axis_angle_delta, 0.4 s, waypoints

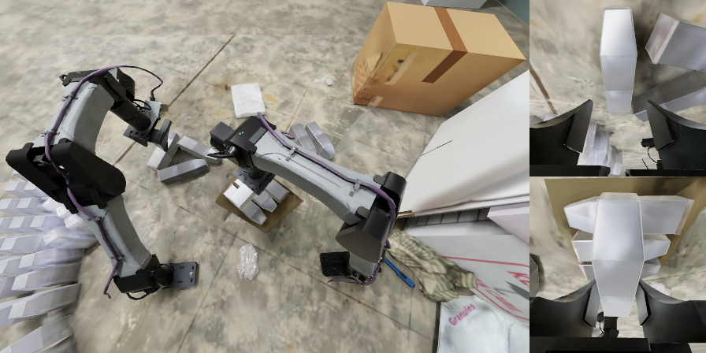R 259 13 121, 11 -12 -99, -69 -72 1, 49. L 453 384 86, 9 -3 -100, -32 -95 0, 83. Camera 96 -5 613, 37 -5 -93, -6 -100 3

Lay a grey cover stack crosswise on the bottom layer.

right position: 0.1 0.3 -1.0; rotation: 0.93 0.20 0.30 1.6; gripper: 3.6
left position: 0.6 0.0 -1.3; rotation: 0.10 -0.87 0.48 0.9; gripper: 8.3
